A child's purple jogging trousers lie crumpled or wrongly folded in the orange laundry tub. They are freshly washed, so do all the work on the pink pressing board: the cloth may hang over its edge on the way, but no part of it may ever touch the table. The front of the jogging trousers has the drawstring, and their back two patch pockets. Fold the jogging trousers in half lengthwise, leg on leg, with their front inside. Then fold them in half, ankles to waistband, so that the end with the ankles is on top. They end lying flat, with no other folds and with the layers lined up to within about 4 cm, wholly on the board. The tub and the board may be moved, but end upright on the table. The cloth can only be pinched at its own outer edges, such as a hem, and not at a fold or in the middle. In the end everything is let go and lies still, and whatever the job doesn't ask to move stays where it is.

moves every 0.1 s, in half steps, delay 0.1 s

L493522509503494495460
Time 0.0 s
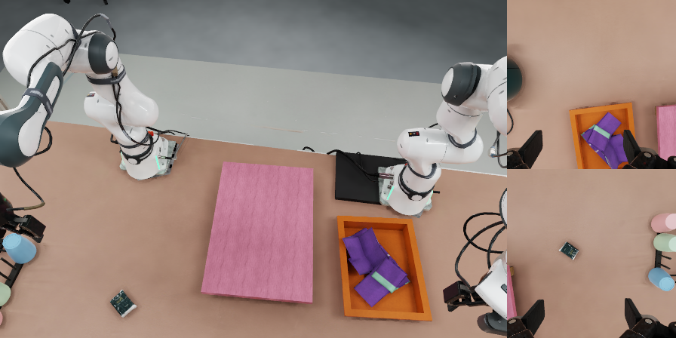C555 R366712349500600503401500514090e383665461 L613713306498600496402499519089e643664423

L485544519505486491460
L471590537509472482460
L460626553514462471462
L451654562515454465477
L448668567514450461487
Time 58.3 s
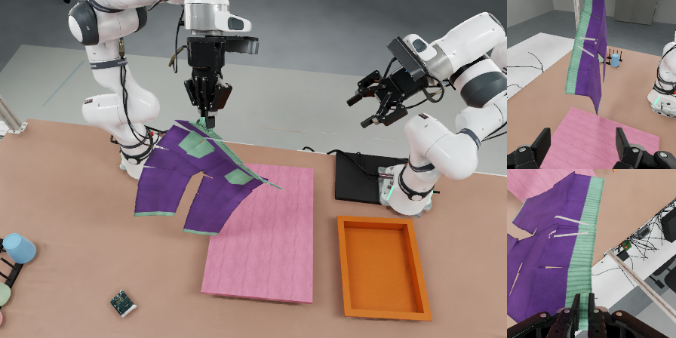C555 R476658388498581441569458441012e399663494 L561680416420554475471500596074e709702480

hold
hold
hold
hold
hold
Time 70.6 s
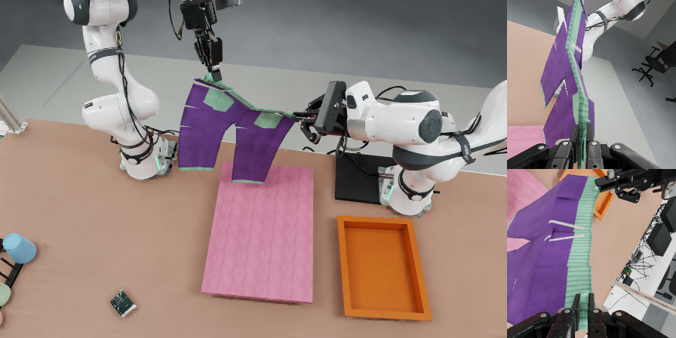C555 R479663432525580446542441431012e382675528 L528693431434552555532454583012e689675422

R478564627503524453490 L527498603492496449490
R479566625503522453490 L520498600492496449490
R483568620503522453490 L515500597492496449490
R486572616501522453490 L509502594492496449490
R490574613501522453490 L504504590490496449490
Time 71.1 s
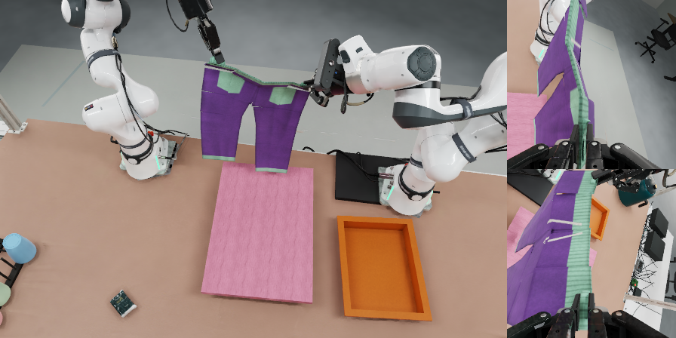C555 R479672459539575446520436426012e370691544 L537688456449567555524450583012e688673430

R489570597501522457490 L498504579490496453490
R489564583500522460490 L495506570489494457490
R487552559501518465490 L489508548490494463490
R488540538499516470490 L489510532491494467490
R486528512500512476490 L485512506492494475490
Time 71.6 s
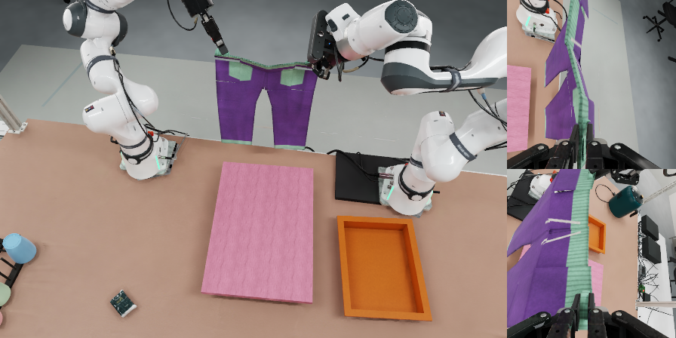C555 R480681480548568444502435424012e361708554 L541686475464577553515448584012e681669434

R487518496501510482490e477544510 L482514489493492481490
R488514486502508486490e481530505 L480516479493492483490
R491512483502506488490 L484518476494492485490
R491510483502506489490 L484518478494492485490
R489510483502506489490 L484518478494492485490
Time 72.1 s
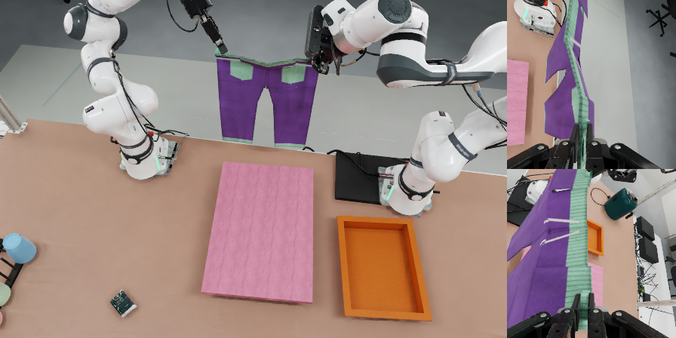C555 R480683482550565442498435424012e359713555 L541686477467578553513449585012e679668435

R490510485501506492490 L483514482496494486490
R489508492501504494490 L484510488498496490490
R489502496 L489506494
R492498499 L495502497
R496496503
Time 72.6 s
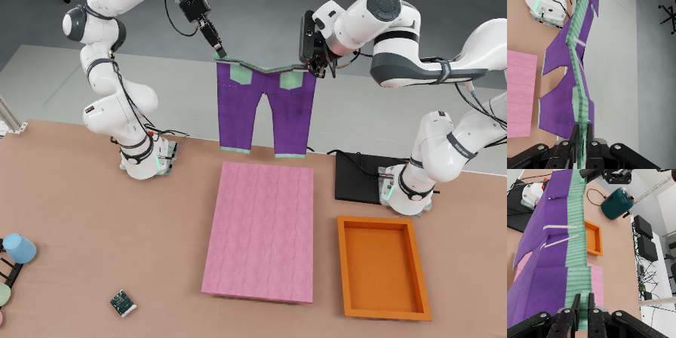C555 R479685480551564442493436424012e358715555 L539688475471582550507450586012e674666436

L508496501
L509498503
L509498503
L509500503
L509500503
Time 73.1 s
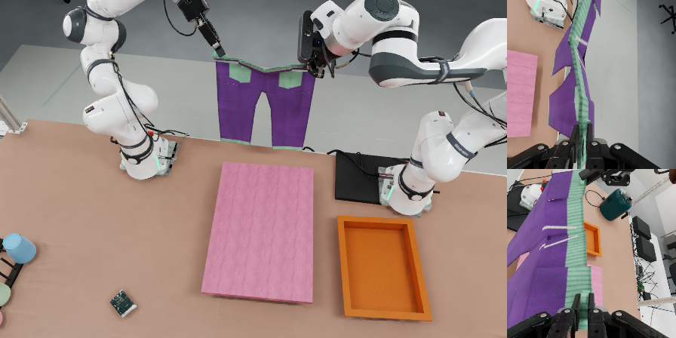C555 R479684480551563441492435424012e357716556 L538688475471582550507450586012e674666436

L509500503
L507502503
L505504503
L503506504
L501506504
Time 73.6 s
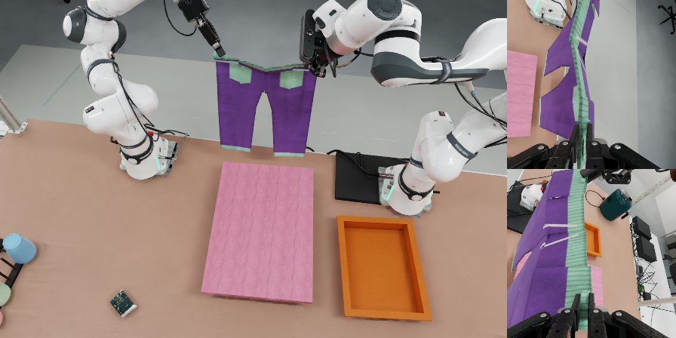C555 R479684480551563442492436424012e358716556 L539687475471582550507450586012e674666436

L500504502
hold
hold
L496498501
L496498501
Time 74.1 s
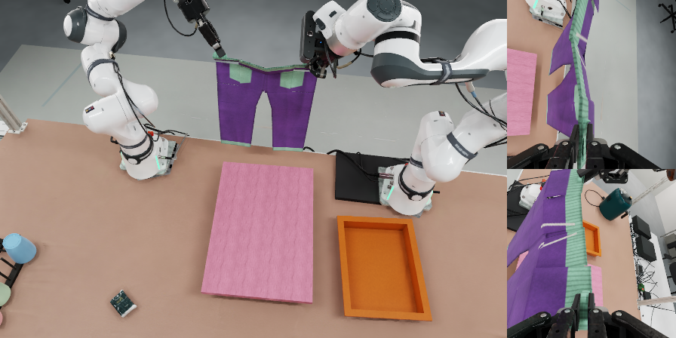C555 R479684480551563441492436424012e358716556 L540688475471582550507450586012e675666436

L496498499
L496498501
hold
hold
hold
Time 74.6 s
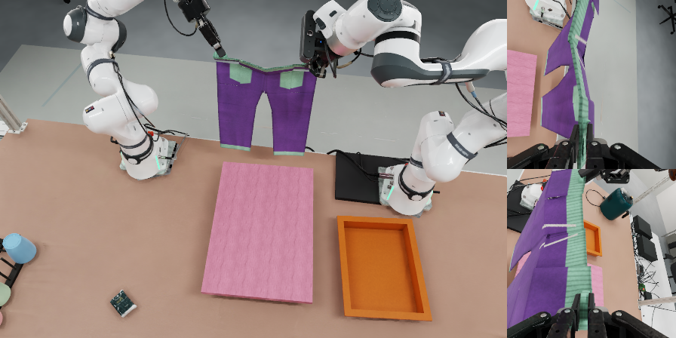C555 R479684480551564442492436424012e358716556 L539688475470581550507450586012e675666436

hold
hold
hold
hold
hold
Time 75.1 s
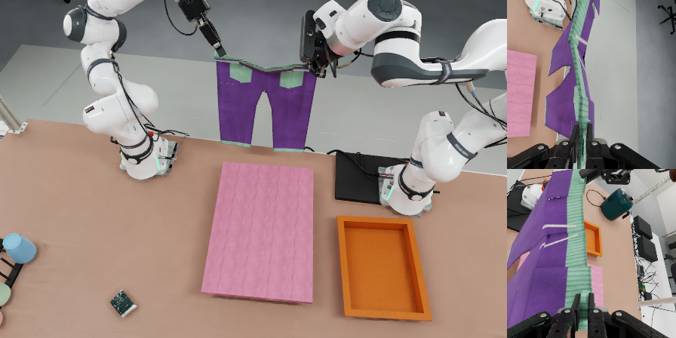C555 R479684480551564442493436424012e358715556 L539687475470581550507450586012e675666436

hold
hold
hold
hold
hold
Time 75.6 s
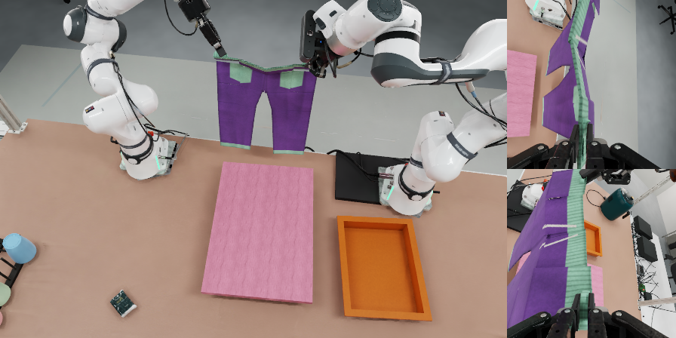C555 R479684480551564442493436424012e358715556 L539687475470581550507450586012e675666436

hold
hold
hold
hold
hold
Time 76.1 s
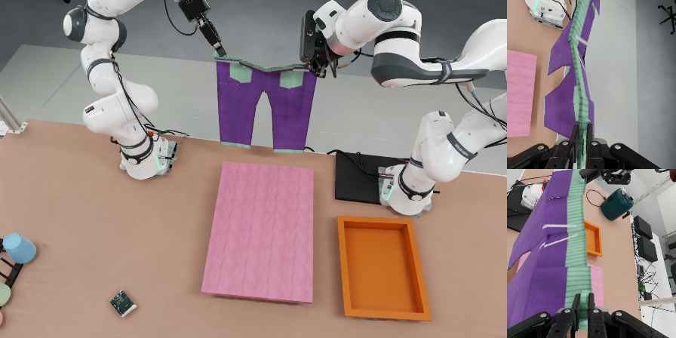C555 R479684480551564442493436424012e358715556 L539687475470581550507450586012e675666436

hold
hold
hold
hold
hold
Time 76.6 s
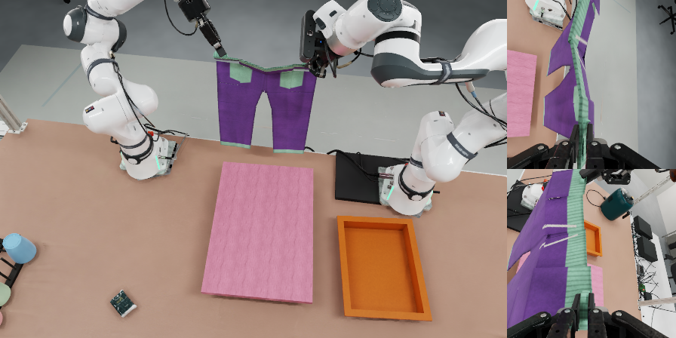C555 R479684480551564442493436424012e358715556 L539687475470581550507450586012e675666436

hold
hold
hold
hold
hold
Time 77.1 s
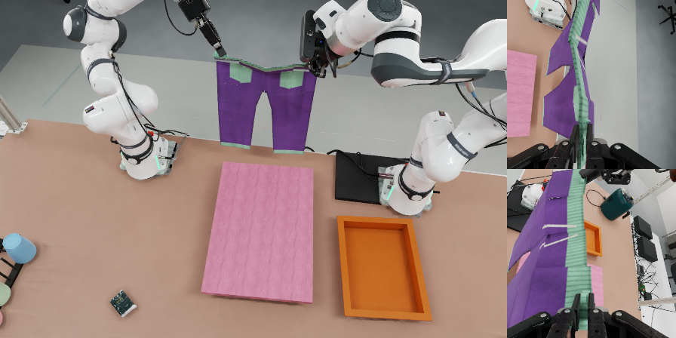C555 R479684480551564442493436424012e358715556 L539687475470581550507450586012e675666436

hold
hold
hold
hold
hold
hold
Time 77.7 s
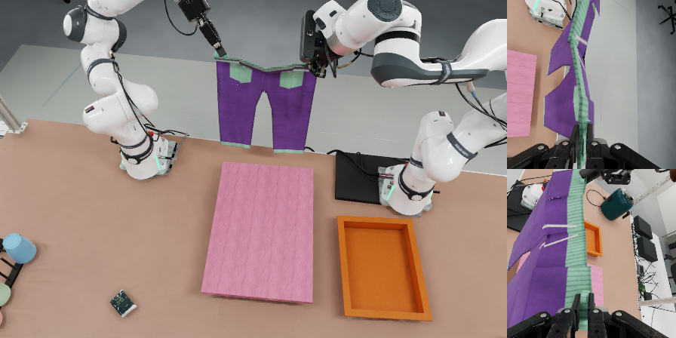C555 R479684480551564442493436424012e358715556 L539688475470581550507450586012e675666436

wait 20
R499510496 L502508498
R501520494 L503518493
R504538489 L504538489
R508552489 L508556485
R510566486e462520490 L513572478
R508572485e453522487 L518578473
R504570473499498494490 L521572456499504504490
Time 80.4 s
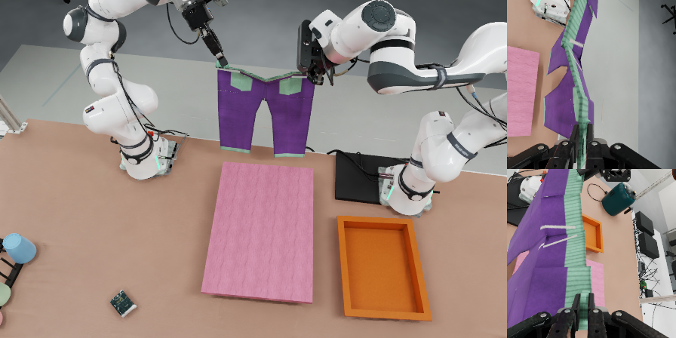C555 R480691476549565441494436424012e357716556 L538695473471582550505450586012e675666435

R498564460501500494490 L523564440499504506490
R492544436503502491490 L519544418499504506490
R489528421505502493490e479478481 L517530402499502506490
R488512411505500493490e488462478 L511516393499502506490
R489504407507498495490 L513510391
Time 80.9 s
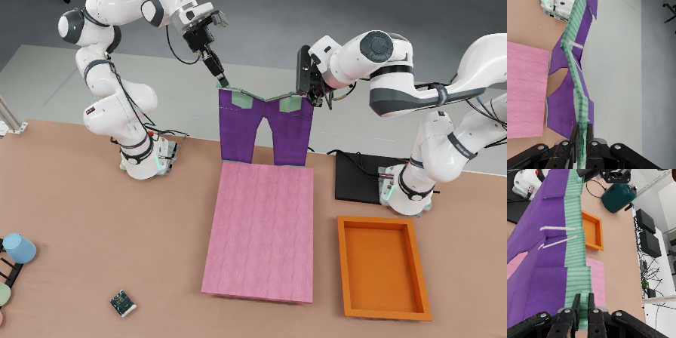C555 R480701465549564441492436424012e354715554 L538704462471581550506449586012e677667434

R497510405510496496490 L513516393
R501520403510496498490 L511524393496506501490
R504546400512496500490 L507550392494506499490
R502568396512498500490 L502574388493506497490
R502588400514498500490 L500598389491506497490
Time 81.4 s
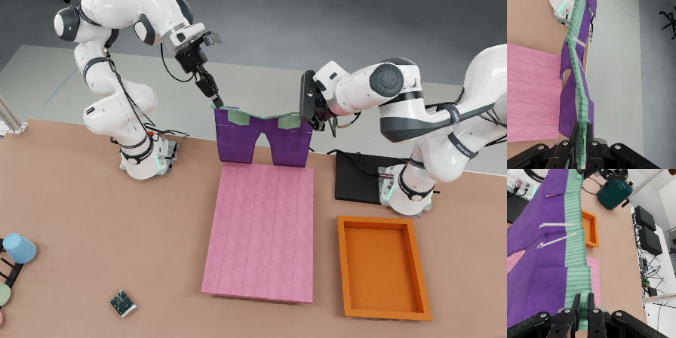C555 R477705447551565444491439421012e354708550 L537707443468579552507447584012e676667433

R501600405514498498490 L501612392491506497490
R504604410516496497490 L502618396491504497490
R505604414515496495490 L500618399492504499490
R507604416517496495490 L500616399492504499490
R509604416517496495490 L500614399494504501490
